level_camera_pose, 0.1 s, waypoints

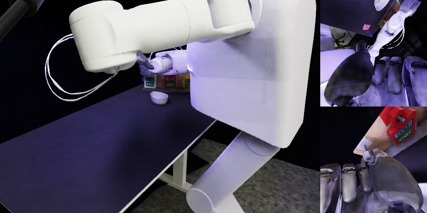R -58 372 1379, 17 25 95, 98 3 -18, 26, tips -44 -81 197, -42 -114 197, -21 -78 100, -1 -80 94, 19 -82 88. L -27 192 938, 33 61 72, 34 -79 51, 93, tips -46 52 201, -47 161 199, -12 79 104, 7 80 96, 27 83 87. Camera 498, 0 40 92, 100 0 0
R486593595517525595598503482026t500500500i500500500m500500500r500500500l500500500 L493548484533561572534421551093t500500500i500500500m500500500r500500500l500500500

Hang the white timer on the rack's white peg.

R486593595517525595598503482015t499501501 L493548485533561572534421552095i500499500
